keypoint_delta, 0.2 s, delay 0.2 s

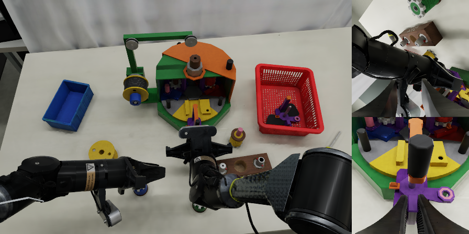R 42 647 324, -5 53 85, 100 2 4, 9. L -55 547 187, 85 47 21, -52 72 47, 21. Camera 716, -2 86 51, 100 2 0

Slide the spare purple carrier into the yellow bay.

R502502503513495503496494502 L500500500498503502502497498
